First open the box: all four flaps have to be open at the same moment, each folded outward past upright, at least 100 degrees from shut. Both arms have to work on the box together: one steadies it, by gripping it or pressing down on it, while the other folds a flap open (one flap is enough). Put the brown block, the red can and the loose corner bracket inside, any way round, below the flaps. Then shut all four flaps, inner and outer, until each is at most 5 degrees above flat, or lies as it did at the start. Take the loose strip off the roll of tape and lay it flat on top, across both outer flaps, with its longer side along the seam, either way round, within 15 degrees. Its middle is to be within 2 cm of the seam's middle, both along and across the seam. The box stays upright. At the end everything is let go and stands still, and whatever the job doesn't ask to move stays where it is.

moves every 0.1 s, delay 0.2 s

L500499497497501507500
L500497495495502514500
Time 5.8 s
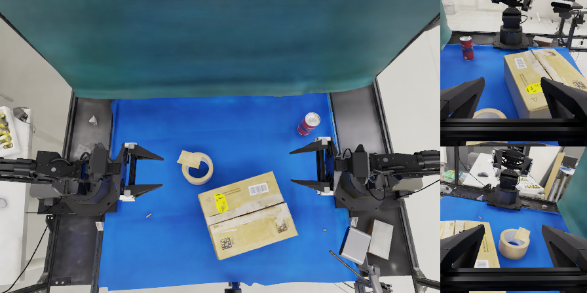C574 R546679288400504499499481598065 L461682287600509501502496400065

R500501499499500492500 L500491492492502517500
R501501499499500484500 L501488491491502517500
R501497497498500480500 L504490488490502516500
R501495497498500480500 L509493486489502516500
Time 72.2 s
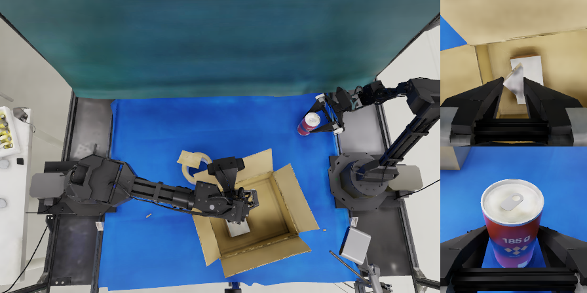C574 R578738339413538467465501594051 L503707271489597523598506519020

L512516493503496499490
R500495500 L509518495503496499490
R500491500 L510524496503496498490
R500487500 L511532495503495498490
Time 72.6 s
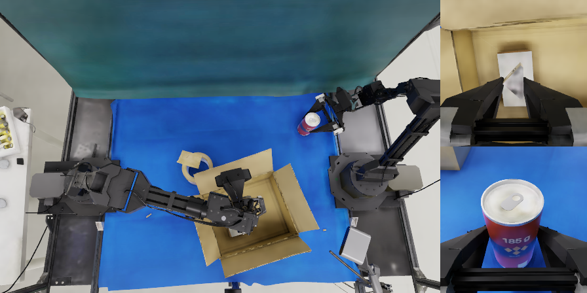C574 R578738339413538467465501594051 L509716267489596526597505524020

R500488501 L507520496503497499490
R500480502 L503520498
R500473502 L501521501502498499490
R499470502 L499524502
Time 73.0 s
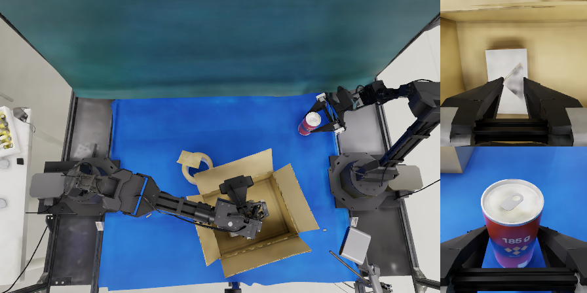C574 R579735338414538467464501593051 L512727265489595528596503528020

R500477502 L496519503
R500480502 L496512503
R500481502 L496507503
R500481503 L496506503
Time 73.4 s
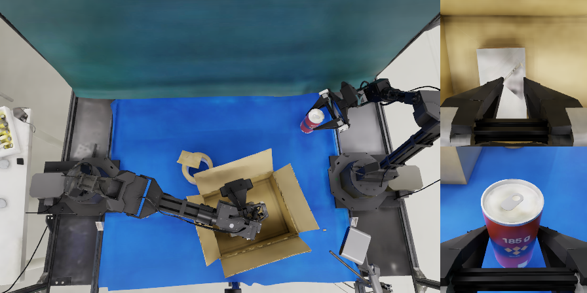C574 R578727338414538466464502593051 L514735264490595528596502529020

R500483504 L495504504
R500485505 L495503504
R500486505 L495502504
R500487506 L495502504
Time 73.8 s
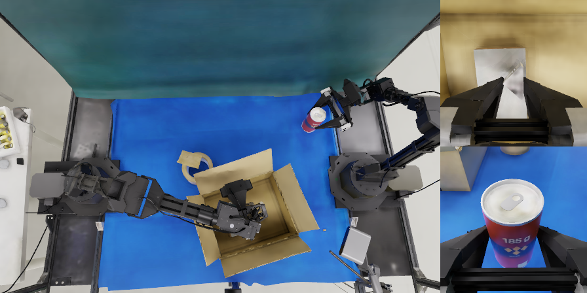C574 R578723337414538466464503593051 L514737264490595528596502529020

R500487507 L495502504
R501488507 L495502504
R501490507 L496500504
R501493507 L496498504
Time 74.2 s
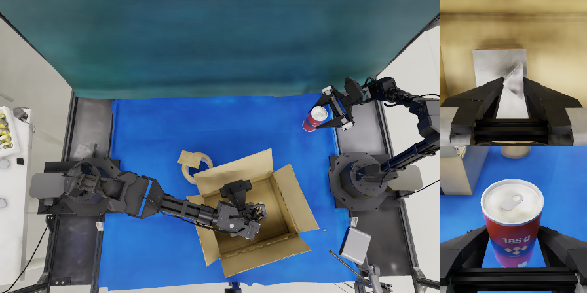C574 R578720337414537466464503593051 L514739264490595528596502529020

R500494507 L496498504
R500494507 L496497503
R501494507 L496497504
R501494507 L496496503
R500496506 L498496502
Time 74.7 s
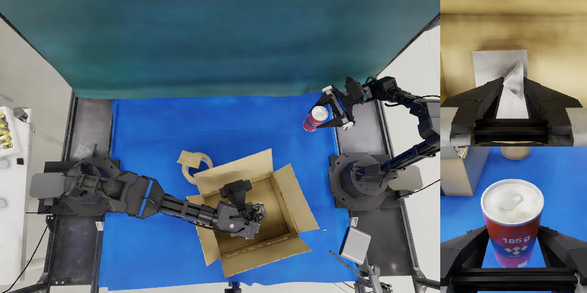C574 R578719337414537466464503593051 L513740265489595529596502529020

R500497504 L499495501
R500498503 L500495501
L500495500
L500496500
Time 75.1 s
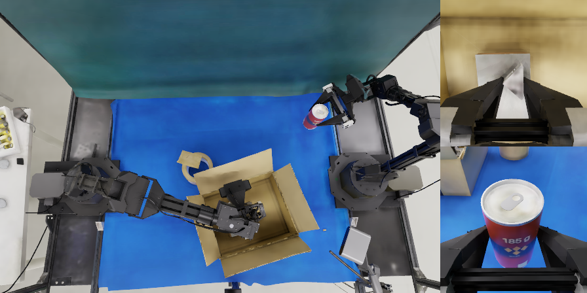C574 R578718338414538466464501593051 L512740265488595530596503529020

L501496500
L501496500
L501497500
L501498500
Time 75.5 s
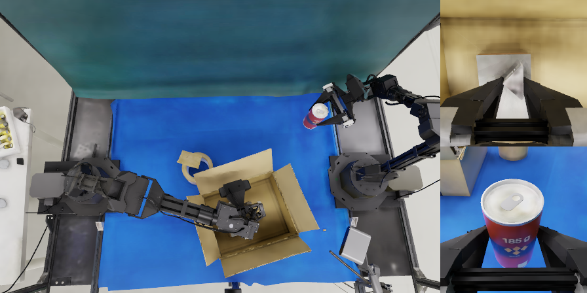C574 R578718338414538466464501593051 L512740265488595530596503529020

hold
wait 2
L501499500500500499517
L501499500500500499517
L500500500499500500513
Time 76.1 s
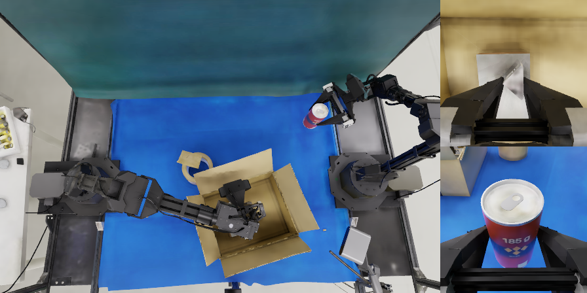C574 R578718338414538467464501593051 L512739265489595529596502529021

hold
hold
hold
hold
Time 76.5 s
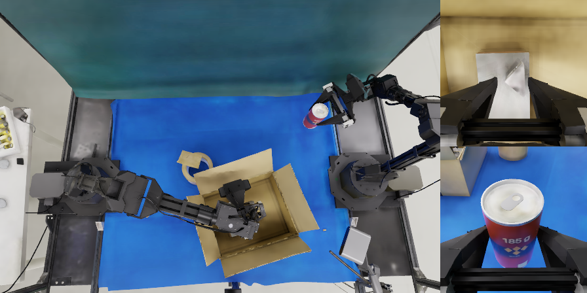C574 R578718339414538467464501593051 L512739265489595529596502529035

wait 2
R495487497500499496490 L500493500
R490473494501497492490 L500485500
R487468491502496491490 L501481500
R480470484503494487490 L503474499
R474473480504494482490 L503470500
R471476478505494482490 L502463499500501498465
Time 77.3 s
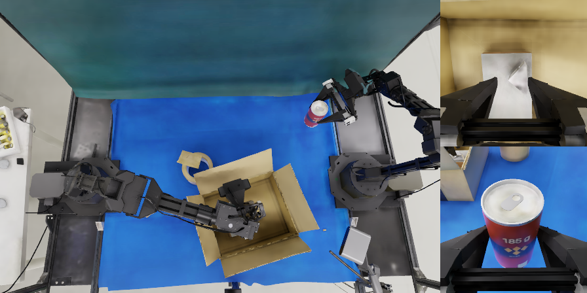C574 R575709337418546466464505593051 L511736265488595529595503530035

R472479479506495484490 L501457497500502498465
R474481481506496486490 L501454497501503498479
R474482480505496487490 L495458495501507499500
R472482478505495488490 L489463491502510499500
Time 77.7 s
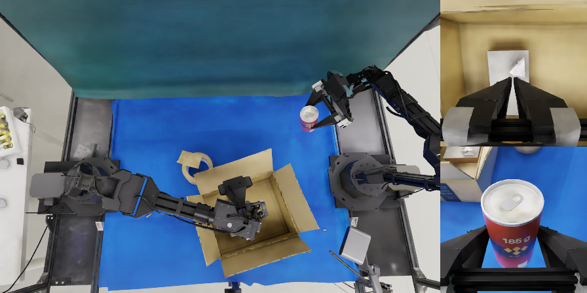C574 R567701328432563463460510591051 L512724265488595529596503529001

R471481478505495489490 L486465489502512498500
R479486486504496493490 L488477491502509499500
R479488485504497493490 L486484494502510499500
R476488482503498491490 L483487496502511499500
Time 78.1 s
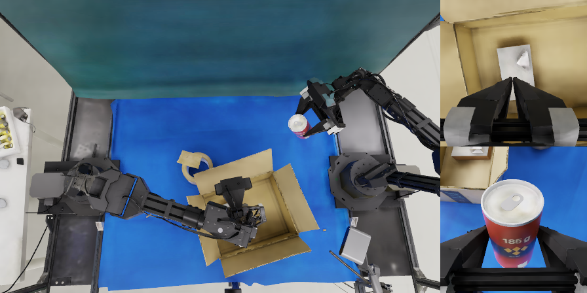C574 R558695320444574463458514590051 L508711263493595532598501518000

R470485475504495489490 L481483495502513498500
R477489482503495493490 L486488495502510499500
R476494482504496493490 L485489495502510499500
R473495481504499491490 L481487496502511499500
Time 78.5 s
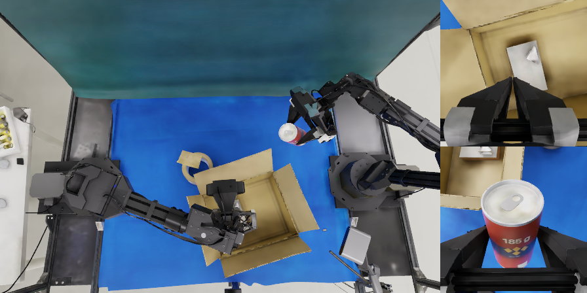C574 R551690312455581463457517589051 L503705261499594533600499505000

R467494474505497489490 L477483495502513498500
R475496481504497493490 L484488496502510498500
R476498482506498494490 L483492496502510498500
R472500480508500493490 L479494496502512499500
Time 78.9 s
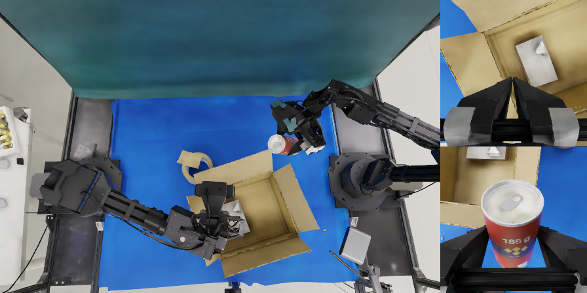C574 R544688304466587465458520589051 L496699260506594534600497492000

R467500472509499492490 L474492495502514499500
R474500478507498495490 L482496496502510500500
R477504479507499495490 L483502497503510501500
R476509477508501494490 L480507498504512502500
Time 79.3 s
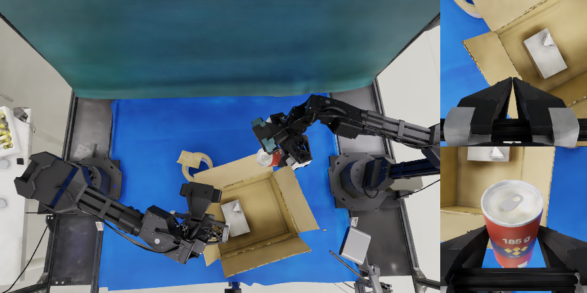C574 R537688295476593471460518590051 L487694258512593534598495479000

R473512469509500492490 L476507498504513501500
R479508475507498496490 L484506497503510501500
R484512478507499495490 L485512499503510502500
R487518477508501492490 L483519501504512503500
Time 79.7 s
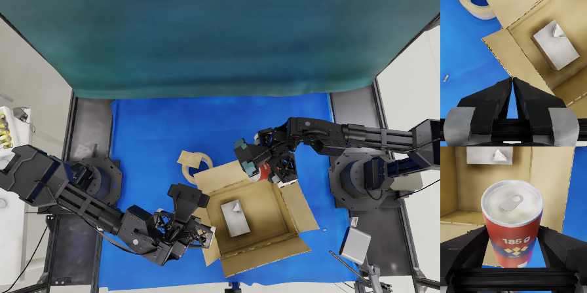C574 R531692287485597479464514592051 L480694258517593534594495466000

R487523472508500490490 L480522501505514503500
R491526470508499490490 L485531500505512502500
R495528474508499490490 L491540501504510502500
R498529477508499490490 L495546502504509503500
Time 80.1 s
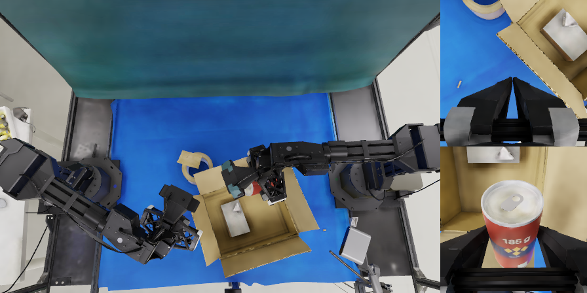C574 R529699278497599487468511594051 L473698258520592534589497454000

R500531480508499490490 L498532502503505503500
R502534482508498490490 L500518500503503502500
R504536483508498490490 L501511499503502502500
R505538486507499491490 L501509499502501502500
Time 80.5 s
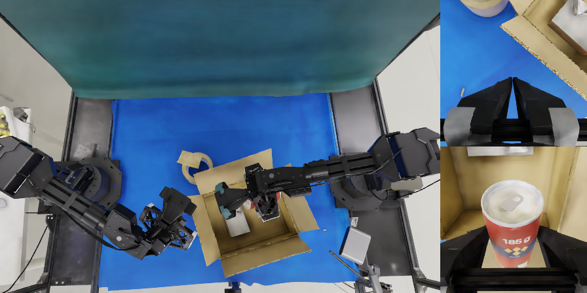C574 R530708272511599495470508595051 L470708259522591534585499447000

R506540489507498492490 L502508499
R508542491507498493490 L502508499
R506530494505498495490 L502508499
R504527495503498497490 L501507499
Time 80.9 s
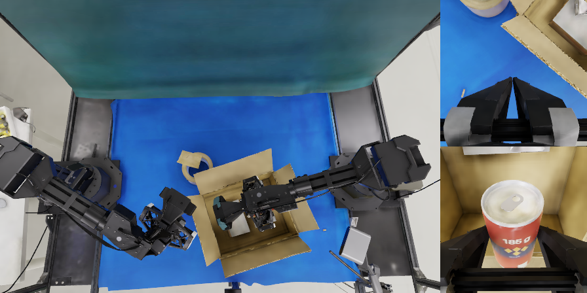C574 R533722266524597503472504596051 L470708259522591534585499447000

R503526498502498499490 L501505500
R502527499502498500490 L501503499
R502523498502498500490
R502520498502497500490
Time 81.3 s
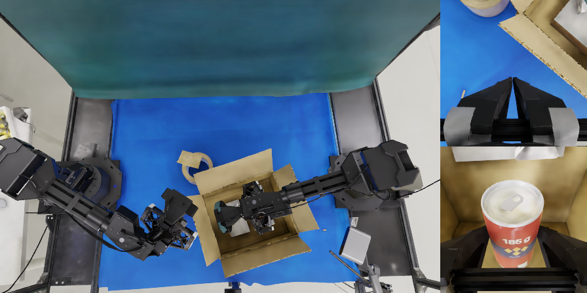C574 R534732265529596506473502596051 L470710259521591535585501447000

R502514498502497500490
R501511498
R501511498
R501512498
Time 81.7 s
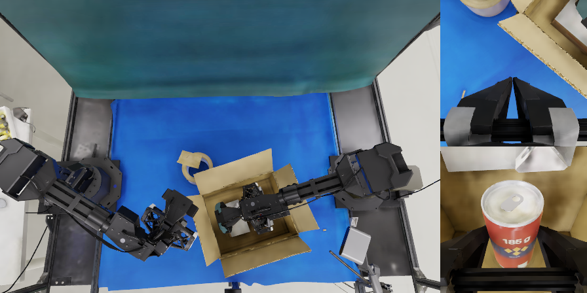C574 R535737265529595507472502596051 L470711259521591536584502446000

R500512498
R501512499
R501511499
R501507499
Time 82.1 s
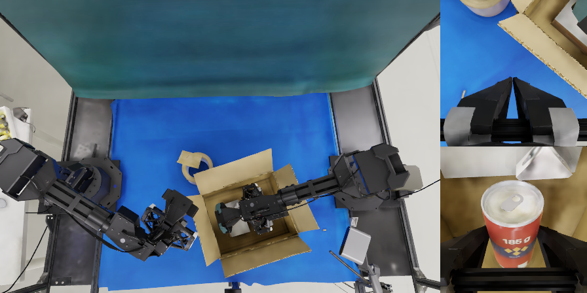C574 R535740265529595507472502596051 L470711259521591536584502446000

R500505499
R500504499
R500503499
R500503499
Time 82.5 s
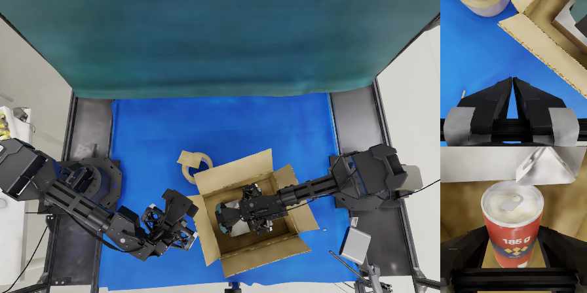C574 R535741265529595507472502596051 L470711259521591536584502446000

R500503499
R501502499
hold
hold
hold
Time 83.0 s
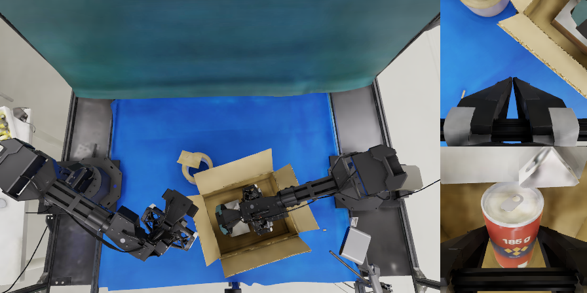C574 R535742265529595508471501596051 L470710259521591536584502446000

hold
R500500500500500500515
R499500500500500500515
R500500500500500500512
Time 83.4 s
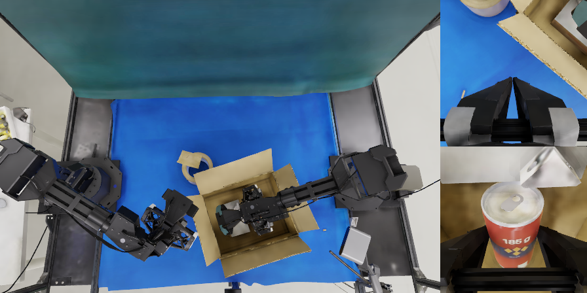C574 R535742265529595509471500596051 L470710259521591536584502446000

hold
hold
hold
hold
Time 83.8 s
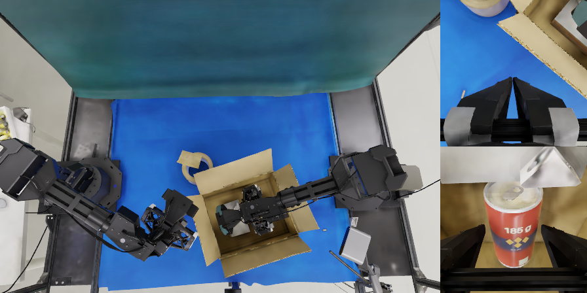C574 R535742265529595509471500596063 L470710259521591536584502446000

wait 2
R500490500
R500480500
R498471500
R495465499
R496459499499500504460
R497453499498500505460
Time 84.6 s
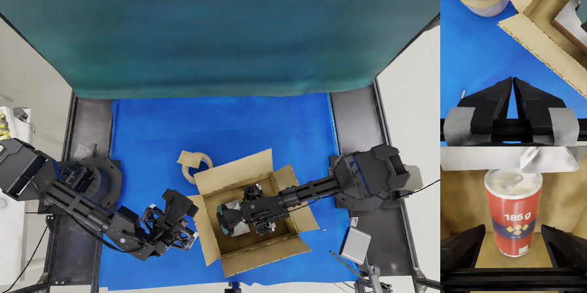C574 R536738265531594509471500596063 L470710259521591536584502446000

R497450500498500506460
R497464500498500505469
R503466501498500508482 L506500502
R508463503497500511500 L512499504
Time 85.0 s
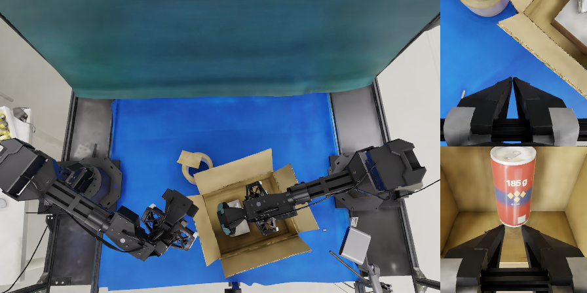C574 R537725266529595509471500596010 L470710259521591536584502446000

R514459505496500512500 L516499505
R519462507495499514500 L520496509
R522464508495500515500 L522493510
R521468508495500515500 L521492510
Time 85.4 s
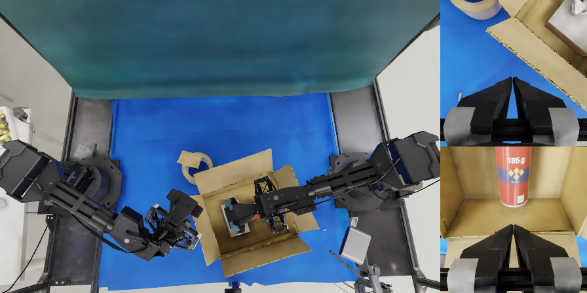C574 R540713267518598505470500595000 L474710259521591535584501445000

R523471509496500514500 L524491511
R525473511496501514500 L528490513
R527472512496501514500 L530489514
R531482513496501514500 L532496514
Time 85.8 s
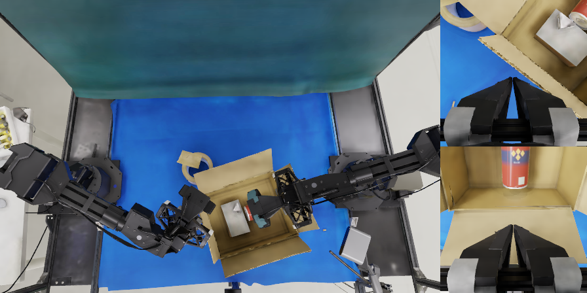C574 R548702269501600500469501595000 L482707261522591535583501445000

R535493514496502514500 L534504514
R534500513496502513500 L533508514
R528508510495502515500 L530517513
R524515508495501517500 L527525512
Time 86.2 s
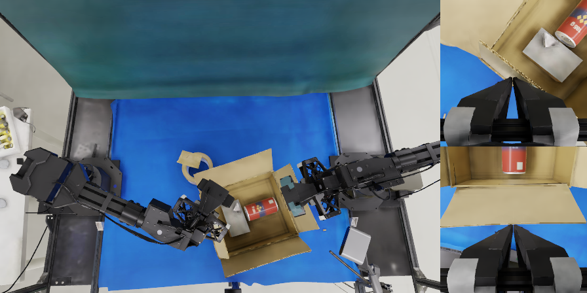C574 R560696273484599495469500595000 L493707265521591535584502445000

R516515506496501513500 L519523510
R505524503497501509500 L513520508
R498535500497501507500 L509520506
R496539499498501506500 L507522506
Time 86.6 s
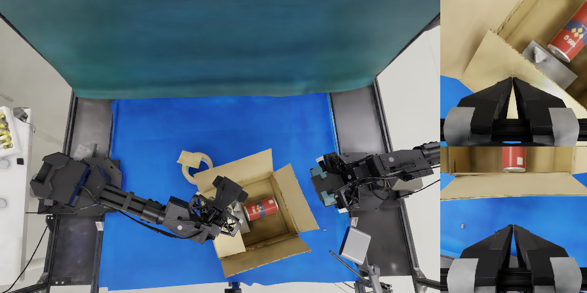C574 R569700276466594489469500595000 L501715267520591535584502446000

R496525500499501503500 L503525507
R497512501 L500527508
R497505500 L498519508
R497503500 L498509507
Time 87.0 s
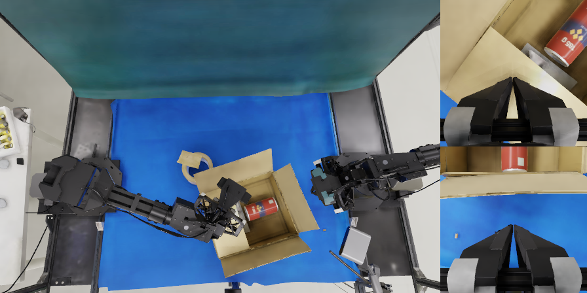C574 R569709275460591487470500595000 L504722267522591534583501445000

R489502498 L497489509500503501500
R482501496 L496473512499508501500
R479498495 L496465513499508500500
R471488493 L496462515498511499500
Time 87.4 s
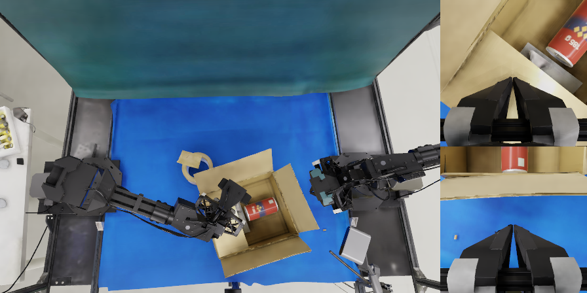C574 R568711275461591487470500595000 L503725267522592534581502442000

R465482491 L496465515497514499500
R468482491 L496471514497512498500
R466488490 L494476515497511498500
R461493488 L493479514498512498500
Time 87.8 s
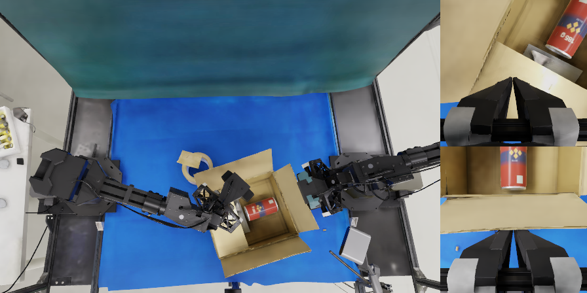C574 R560708273462592487470501595000 L503715271525593528570503429000

R459494488 L493480514498512498500
R461505488 L492479516498513498500
R463515489 L491479517499514498500
R468518491 L492480516499512498500
